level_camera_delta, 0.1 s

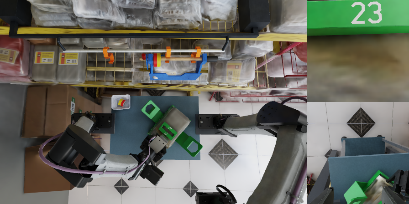R 159 540 -254, -12 98 -19, -99 -11 3, 43. L 16 775 -96, 47 76 44, 75 -9 -66, 61. Camera 775, -2 99 13, 100 2 0

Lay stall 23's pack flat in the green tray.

R500500500500500500501 L496497501496500498459
